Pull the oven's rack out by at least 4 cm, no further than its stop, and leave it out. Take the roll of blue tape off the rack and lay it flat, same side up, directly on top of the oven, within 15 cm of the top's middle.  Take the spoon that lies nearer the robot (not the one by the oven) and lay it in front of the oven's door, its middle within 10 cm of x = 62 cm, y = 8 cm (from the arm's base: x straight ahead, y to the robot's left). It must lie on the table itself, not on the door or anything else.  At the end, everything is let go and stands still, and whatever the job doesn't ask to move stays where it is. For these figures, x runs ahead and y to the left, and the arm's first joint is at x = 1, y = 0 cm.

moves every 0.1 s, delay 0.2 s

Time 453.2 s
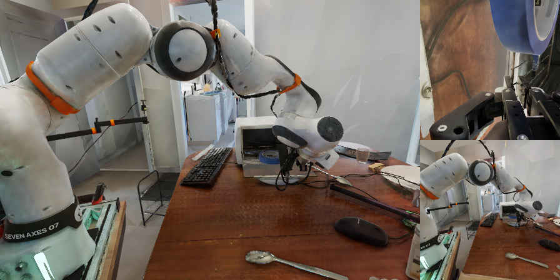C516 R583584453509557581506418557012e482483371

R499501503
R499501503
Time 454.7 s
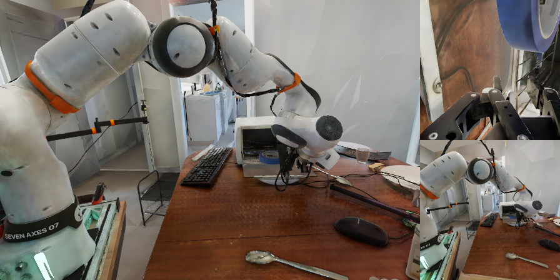C516 R584581449512564576502423564039e480476371

R460455490465491482508
R454462488464492483500
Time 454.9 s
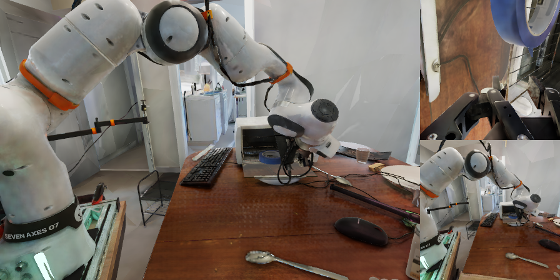C516 R583576448515571568494432573043e475470374

R449473483464493483507
R446482478464493483500
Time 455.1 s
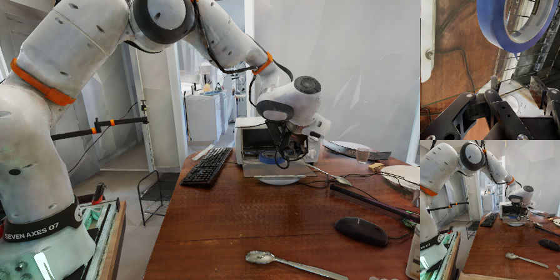C516 R576569449522583551482452586047e466461380

R448487477467494485506
R451489477470495486500
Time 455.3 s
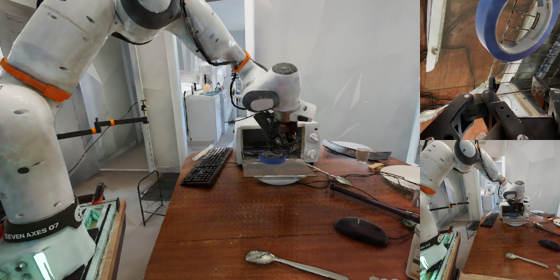C516 R572567448528587540476466591051e459456384

R461491478477496490500
R471492479483498493500
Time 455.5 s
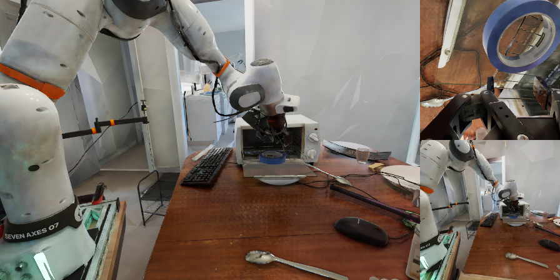C516 R565566447534590526471484594054e451452388

R483494481490499497500
R492495481494500499500
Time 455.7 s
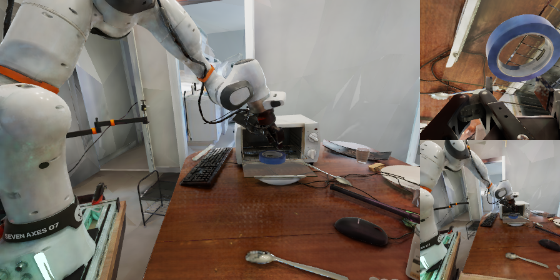C516 R559565447539590518468495595054e445450391

R497496484497501500500
R499496486
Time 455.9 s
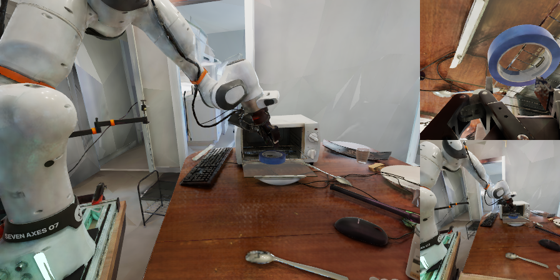C516 R558565446541590515467499595054e442450392

R498496489
R497496491
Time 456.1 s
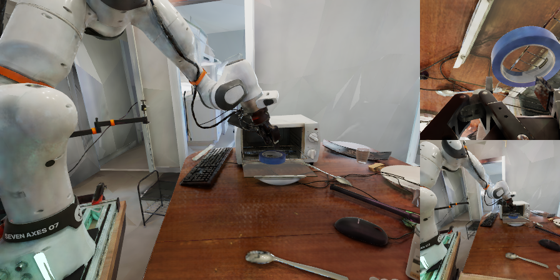C516 R558565444541590515468499595054e442449392

R497496493
R496497495
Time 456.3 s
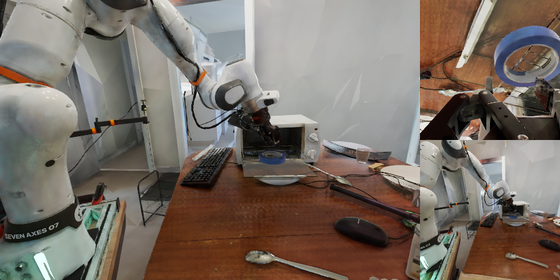C516 R558564443541590514468500595054e442449392

R497499497
R497500499
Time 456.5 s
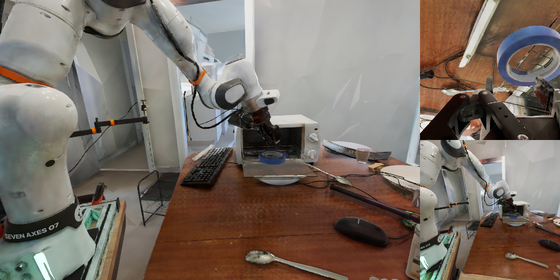C516 R558563442542590514468500595054e442448391

R498501500
hold
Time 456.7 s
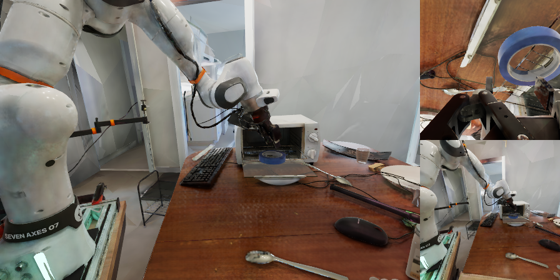C516 R558563442541590514468500595054e441448391

hold
hold
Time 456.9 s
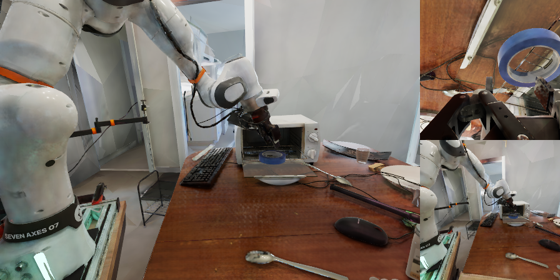C516 R557563442540590514468500595054e441448391

hold
R502500501
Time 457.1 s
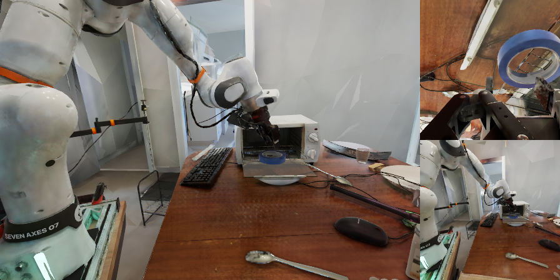C516 R557563442540591513468500595054e441448391

R502500501
R502500501
R502500501
R506510500
R511519499
R515527500
R518533502
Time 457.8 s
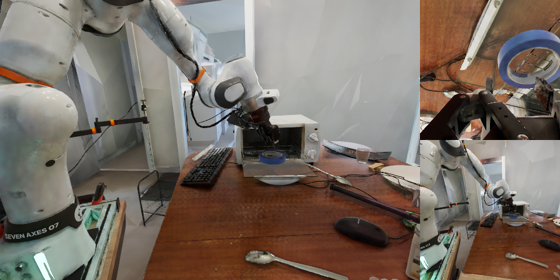C516 R557564441540591513469500595054e442448391

R520534505
R521533508
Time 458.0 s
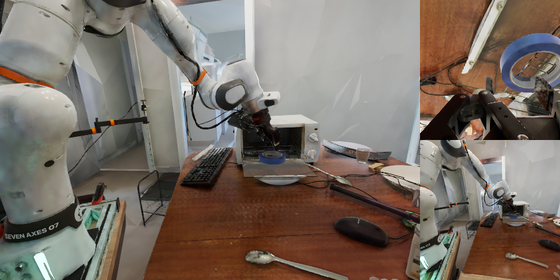C516 R558567441539591512469500595054e444450392

R521530509501498498500
R521527509502498497500
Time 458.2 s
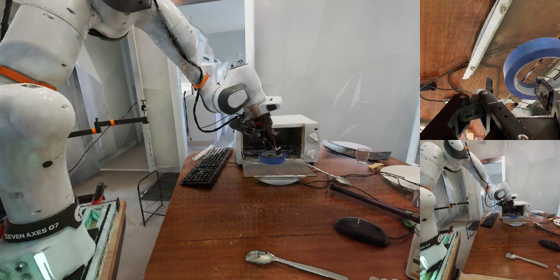C516 R559572441538592512470501595054e446452393

R520524509502498497500
R519521508502499497500
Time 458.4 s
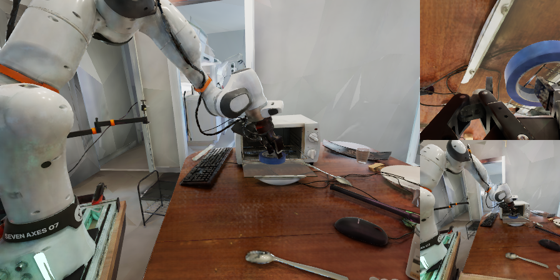C516 R560575441537592511469501595054e448454394

R516516507502499497500
R513511507502499497500
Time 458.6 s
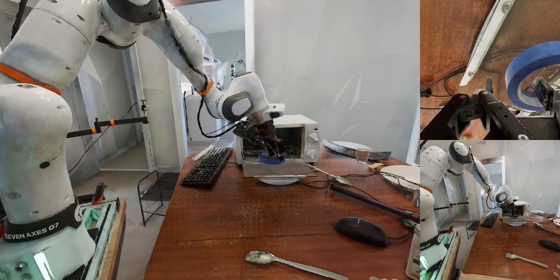C516 R562578442537592511469501595054e450457395

R511508506502499497500
R510507505502499497500
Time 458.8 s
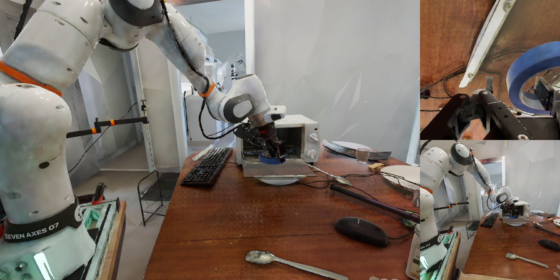C516 R563579442537592511469501595054e450457395

R509506505502499497500
R509507504502499497500
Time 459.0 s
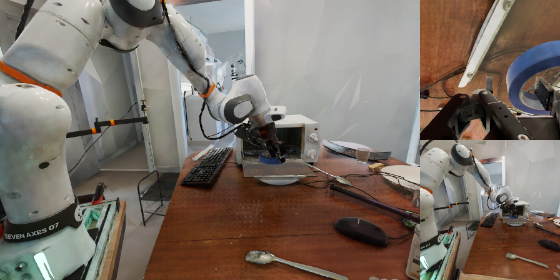C516 R563579442538592511469501595054e450458395

R508507503502499498500
R506506502
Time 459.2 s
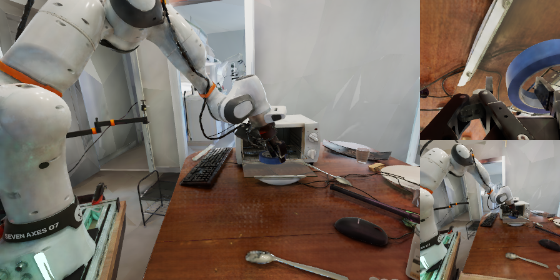C516 R564579443539591512469500595054e451459396

R504503501
R502499501
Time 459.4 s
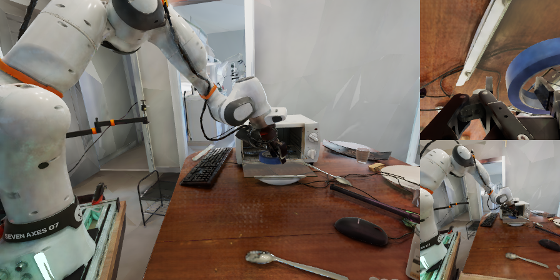C516 R565580443539591513469500595054e452460396

R500497501
R498497501
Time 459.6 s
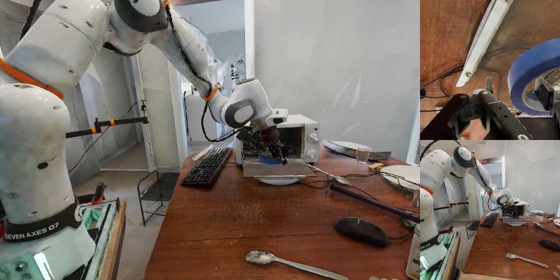C516 R566581443540591513468500595054e453460396

R498498500
R497499500
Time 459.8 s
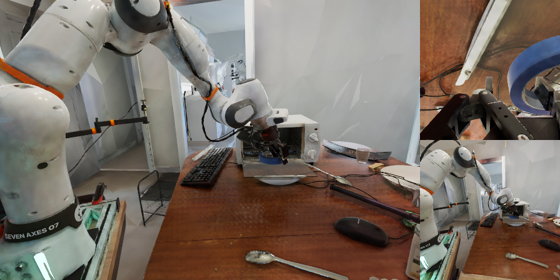C516 R566581443540591514468500595054e453460396

R497499499
R497499499
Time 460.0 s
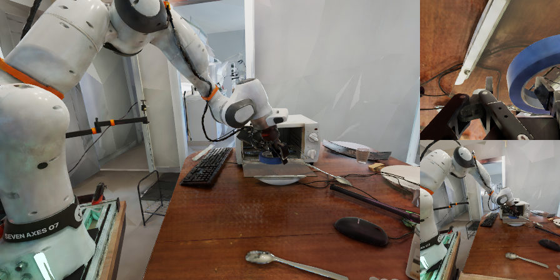C516 R566581443540591514468500595054e453460396

R497499499
R497499499
R497499499
R498499499500500500460
R498499499500500500460
R498500499500500500460
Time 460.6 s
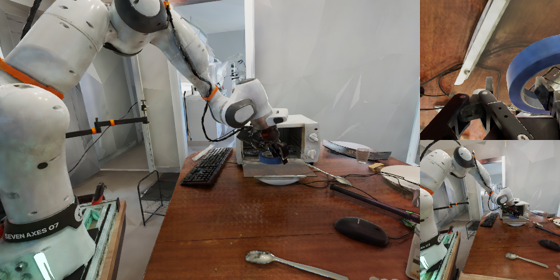C516 R566581443540591514468500595051e453460396

R498500499500500500460
R498500499500500500468
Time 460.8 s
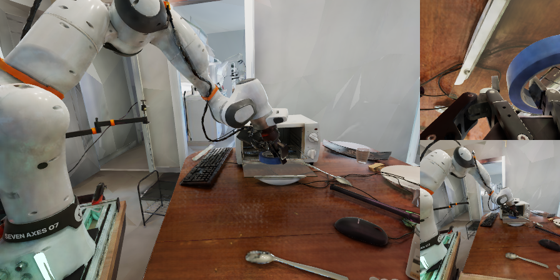C516 R566581443540591514468500595032e453460396

R498499499500500500477
R498487499500500500479
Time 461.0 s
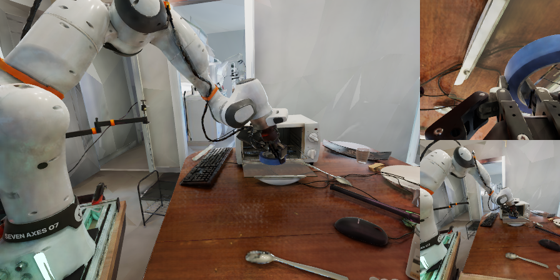C516 R566581443540591514468500595021e453460396

R499473499500500500479
R499448499500500500479
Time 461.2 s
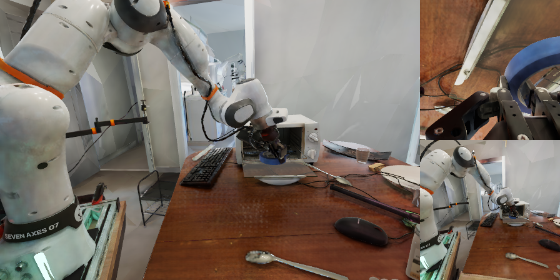C516 R565580443540591514468500595021e452460396

R498426499
R496412498
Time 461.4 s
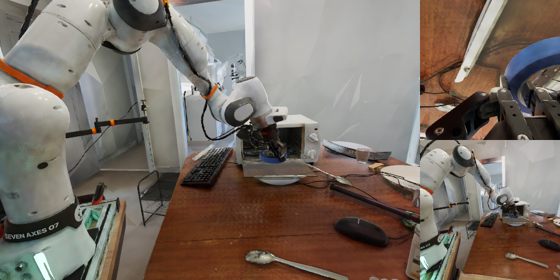C516 R566573444541590515468499595021e450457395

R494407496
R495418504498502503490
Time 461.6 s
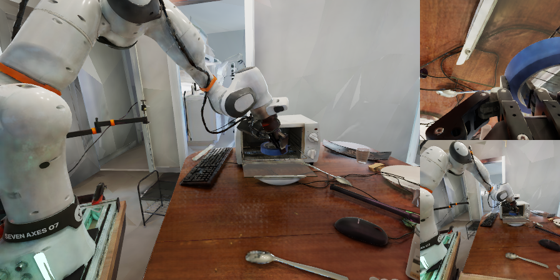C516 R567564445542590515467499594021e447453392

R497433513498502503490
R504458536498502502490
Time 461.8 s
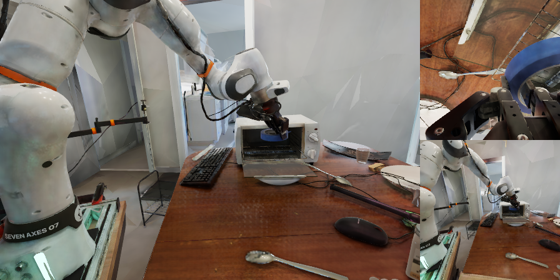C516 R566550445541590516466499594021e443447389

R513478557497502501490
R521494572496503500490
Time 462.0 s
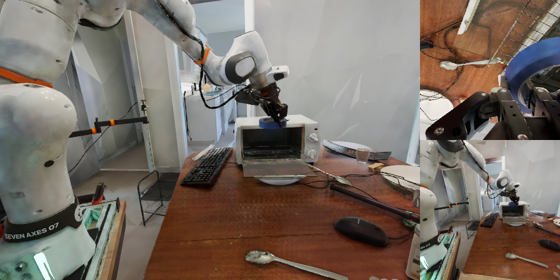C516 R565541449539590517466497594021e441445387

R528504582495503499490
R531513576495503498490
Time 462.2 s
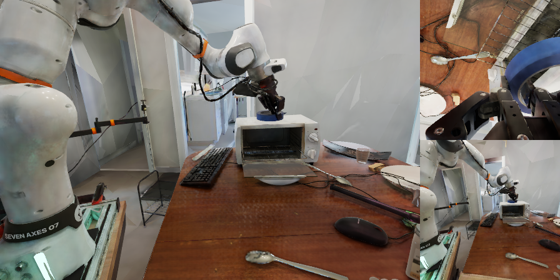C516 R564537458538591518465495594021e442447389

R532519566495503498490
R529525544496504498490
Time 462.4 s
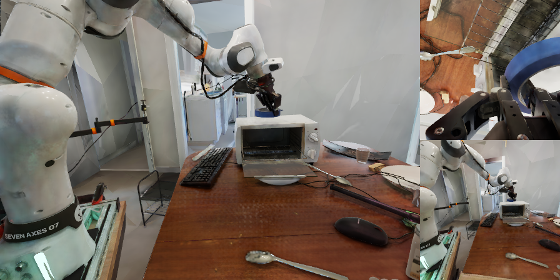C516 R566537470538591518465496594021e444452395

R525528526496504498490
R521524513497503499490
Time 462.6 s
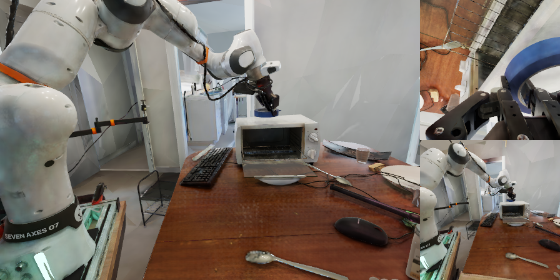C516 R568541478539591517465498594021e447460400

R516519507498503499490
R513509506499503499490
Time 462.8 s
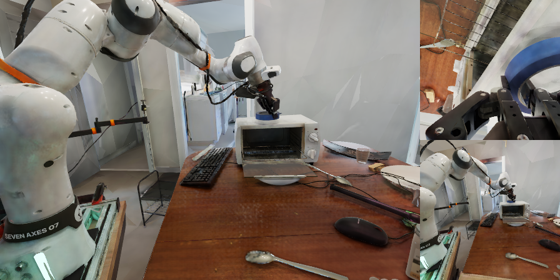C516 R570545480539591515466499594021e449463402

R510503506499503499490
R509500506
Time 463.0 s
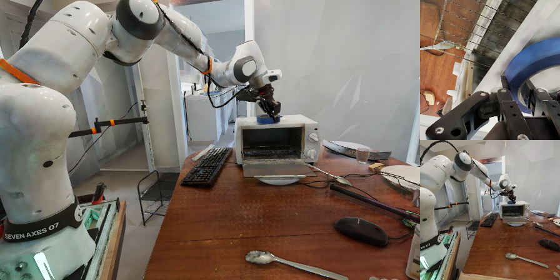C516 R571547479539591515466499594021e450465402

R509500506
R508501505
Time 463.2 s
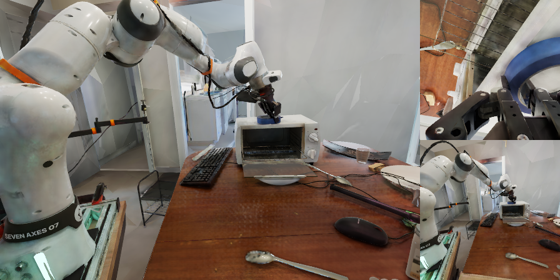C516 R571547480539591515466499594021e450465402

R508502505
R508501505
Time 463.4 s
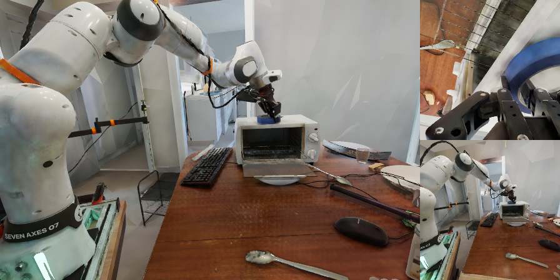C516 R571547480539591515467499594021e450466403

R507499504
R505499503
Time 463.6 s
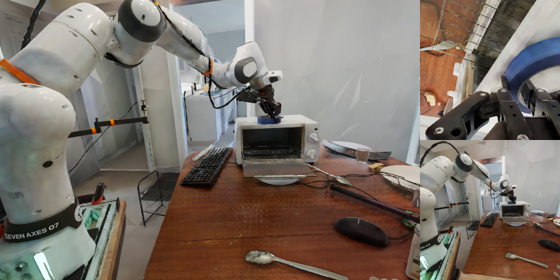C516 R572547480539591514468499595021e450467403

R503499502
R501499501
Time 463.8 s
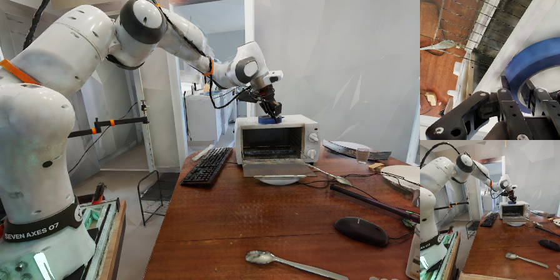C516 R573547481539591514468499595021e451468403

hold
hold
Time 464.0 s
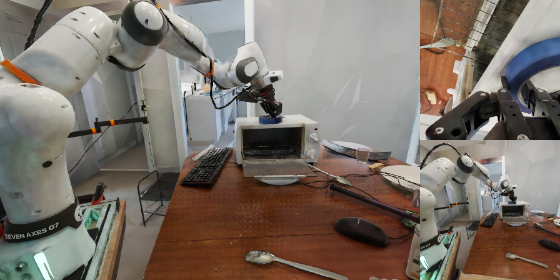C516 R573547481540591513468500595021e451469403

hold
hold
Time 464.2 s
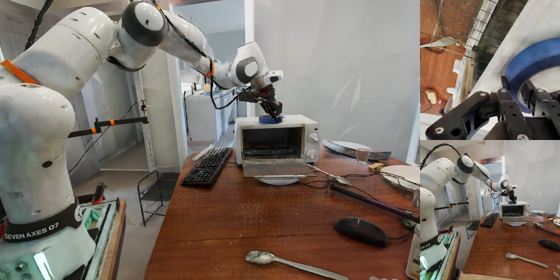C516 R573547481540591513468500595021e452469403

R499499499500500500525
R499499499500500500525
R499498499500500500525
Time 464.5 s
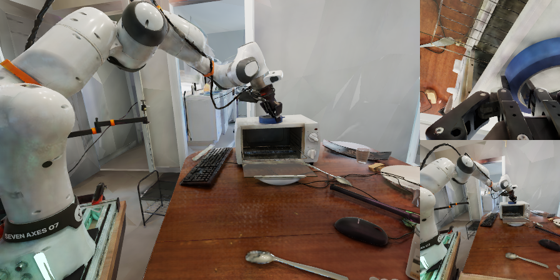C516 R573547481540591513468500595021e452469403

R498498499500500500517
R494488498500500501508
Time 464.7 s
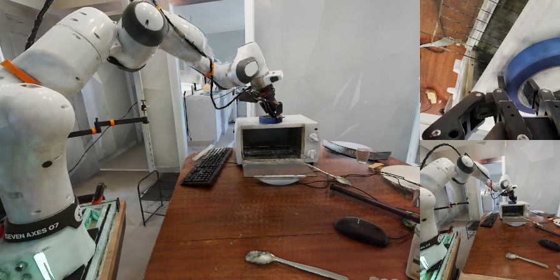C516 R573547481540591513468500595037e452469403

R489477496
R482466490
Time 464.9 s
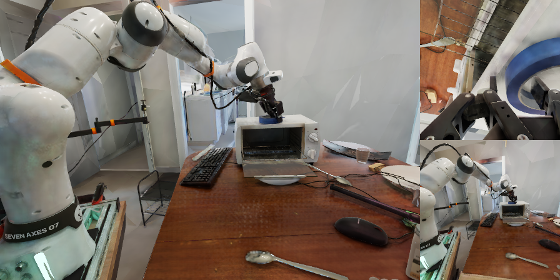C516 R573547481540591513468501595046e451468403

R475457484
R470470465500503503500
